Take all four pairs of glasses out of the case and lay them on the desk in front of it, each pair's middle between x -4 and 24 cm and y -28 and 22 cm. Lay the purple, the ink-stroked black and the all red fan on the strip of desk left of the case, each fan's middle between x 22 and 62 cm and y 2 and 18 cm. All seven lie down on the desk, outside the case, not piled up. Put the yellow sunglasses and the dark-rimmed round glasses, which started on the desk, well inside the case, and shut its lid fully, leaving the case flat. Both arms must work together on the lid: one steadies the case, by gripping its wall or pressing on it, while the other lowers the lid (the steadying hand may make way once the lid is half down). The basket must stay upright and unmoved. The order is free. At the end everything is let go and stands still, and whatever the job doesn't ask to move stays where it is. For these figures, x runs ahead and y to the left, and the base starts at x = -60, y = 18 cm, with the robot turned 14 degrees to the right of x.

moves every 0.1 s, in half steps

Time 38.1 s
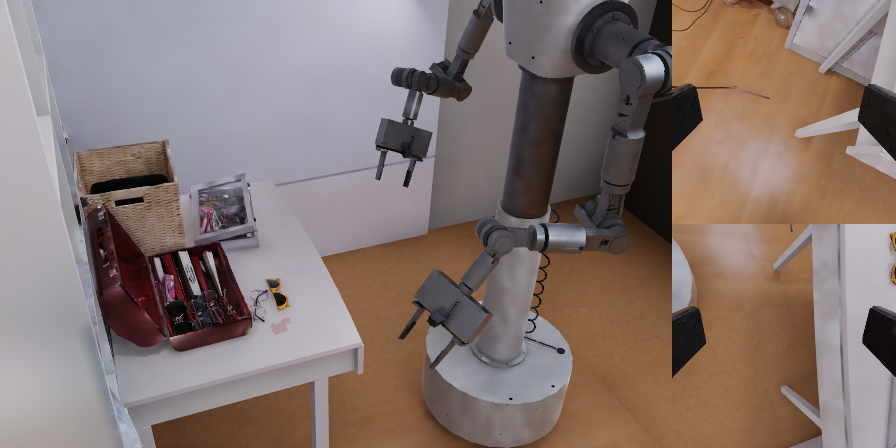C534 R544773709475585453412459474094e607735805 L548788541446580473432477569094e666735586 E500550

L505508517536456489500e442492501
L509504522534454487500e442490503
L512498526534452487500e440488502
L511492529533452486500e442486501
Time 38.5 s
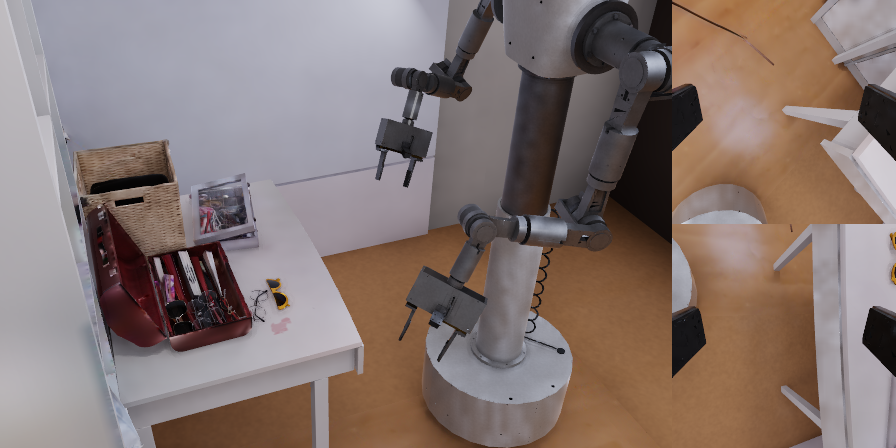C534 R544773709475585453412459474094e607735805 L551789546463591480410471533094e653733586 E500550

L514488533531452485500e441484500
L514480537527454484500e442482503
L516478538526454481500e444480502
L517474536521458482500e447480500
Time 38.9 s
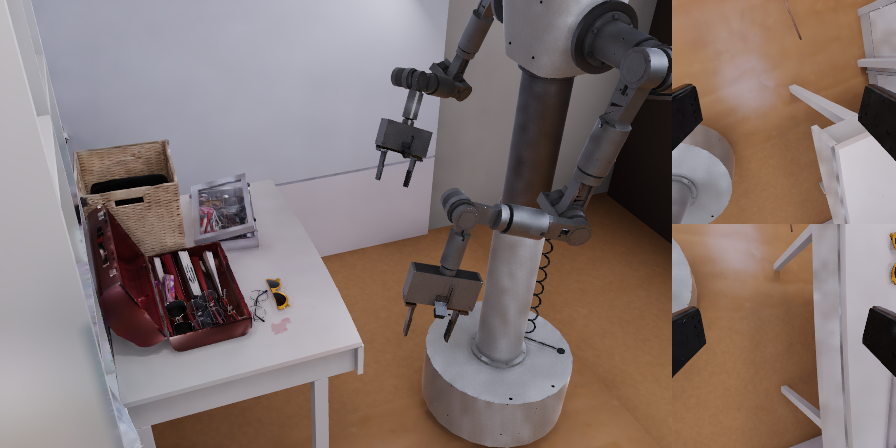C534 R544773709475585453412459474094e607735805 L555785554481598489402480493094e641729587 E500550

L516470533517462483500e453482502
L517470531514464484500e457482502
L515470529514468486500e463484502
L515472524511474487500e468484501
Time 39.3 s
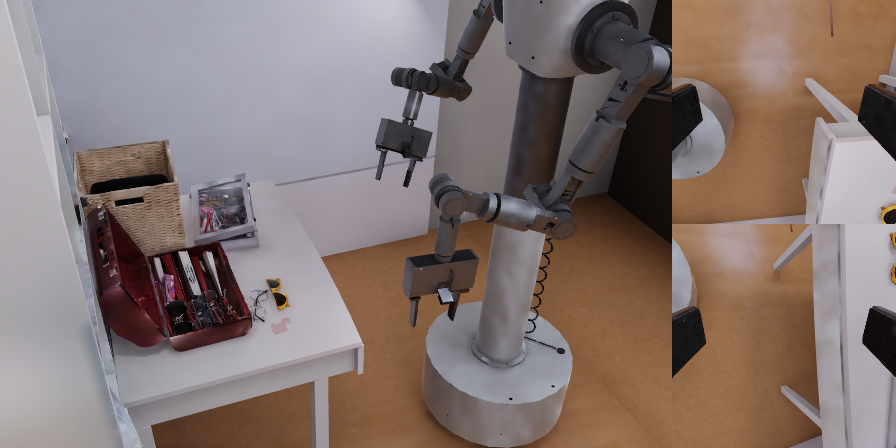C534 R544773709475585453412459474094e607735805 L559779560495600496406494467094e633725587 E500550

L510476519506480489500e476488502
L507482515505486491500e482490502
L506490508501492496500e491496501
L501498503e497500501
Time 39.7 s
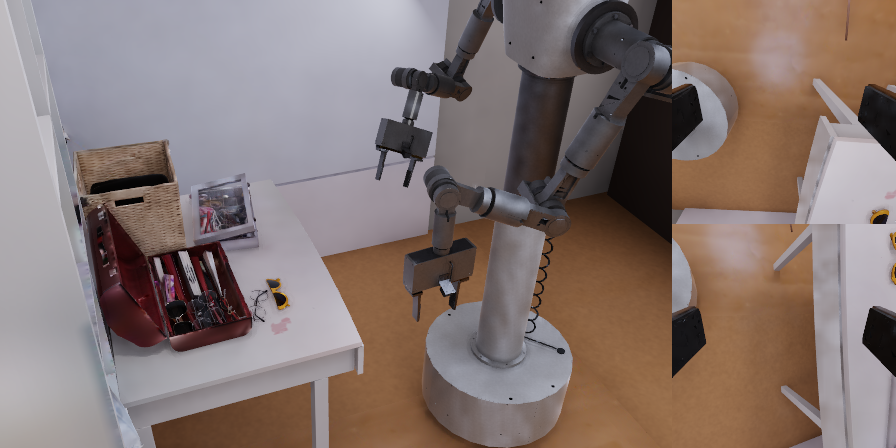C534 R544773709475585453412459474094e607735805 L560776563499600499409499458094e629723587 E500550

hold
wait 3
B504498500
B509496500
B513494499
